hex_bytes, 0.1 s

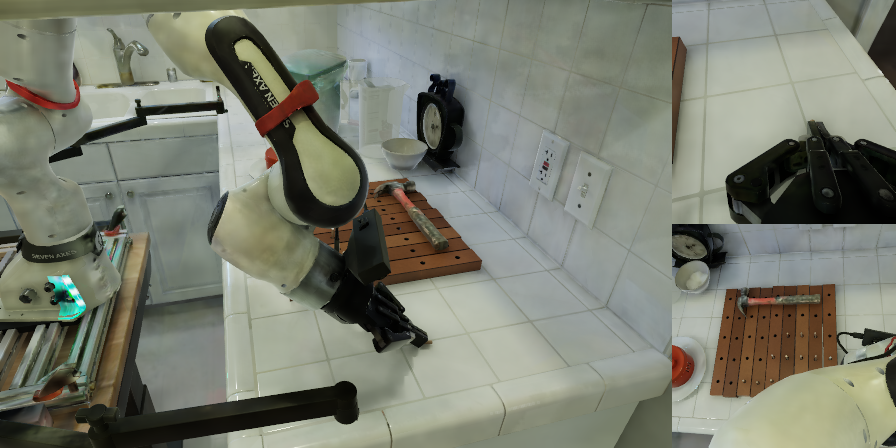R 122 486 475, 79 61 1, 2 -1 -100, 4. Camera 500, 0 52 86, 100 0 0

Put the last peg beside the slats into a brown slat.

87A7EB79480D7CD7A2FF1
